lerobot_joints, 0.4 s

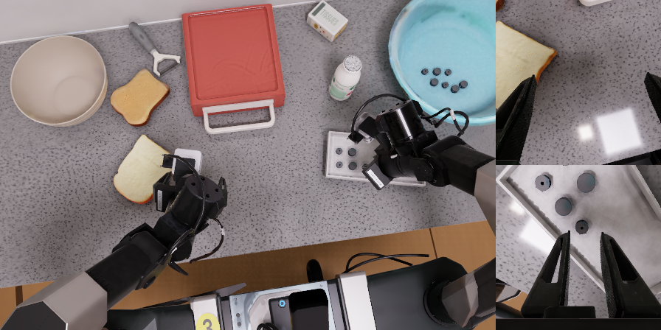R joints 18 99 -49 19 4 -16, 279 -223 75, 22 16 -96, 58 -81 0, 24. L joints -48 92 -47 5 24 -23, 280 126 144, 62 -16 -77, -25 -97 0, 94. Camera 109 54 987, 22 -3 -98, -15 -99 0
{"right_j1.pos": 18.4, "right_j2.pos": 98.9, "right_j3.pos": -48.9, "right_j4.pos": 18.9, "right_j5.pos": 3.7, "right_j6.pos": -16.0, "right_grip.pos": 25, "left_j1.pos": -47.9, "left_j2.pos": 92.2, "left_j3.pos": -47.1, "left_j4.pos": 4.7, "left_j5.pos": 23.5, "left_j6.pos": -23.3, "left_grip.pos": 99}

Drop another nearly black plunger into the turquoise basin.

{"right_j1.pos": 18.8, "right_j2.pos": 100.1, "right_j3.pos": -47.8, "right_j4.pos": 17.2, "right_j5.pos": 3.5, "right_j6.pos": -15.6, "right_grip.pos": 24, "left_j1.pos": -47.9, "left_j2.pos": 92.2, "left_j3.pos": -47.1, "left_j4.pos": 4.7, "left_j5.pos": 23.5, "left_j6.pos": -23.3, "left_grip.pos": 100}
